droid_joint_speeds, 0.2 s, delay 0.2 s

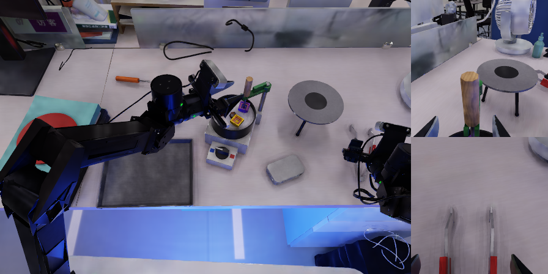R joints -21 91 28 34 -7 -3, 385 -417 60, 85 -19 -50, -22 -98 0, 71. L joints -29 113 68 41 30 5, 447 -44 188, 51 -85 -10, -86 -51 0, 43. Camera -2 9 722, 51 2 -86, 4 -100 0

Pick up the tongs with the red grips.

[-0.02, 0.31, -0.06, 0.37, -0.04, -0.03, 0.25, 0.00, 0.00, 0.00, 0.00, 0.00, 0.00, 0.50]
